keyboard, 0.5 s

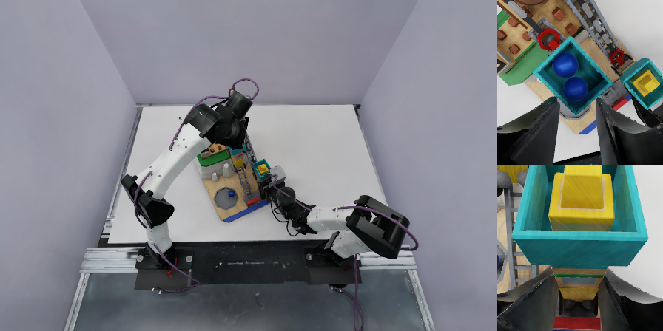R 70 855 438, -45 21 87, 89 -1 46, 31. L -42 670 493, 15 80 58, 97 -1 -25, 37. Camera 950, 1 86 51, 100 -1 0

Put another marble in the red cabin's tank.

R> x14 L> a4 r40 s19 i4 e2 l3
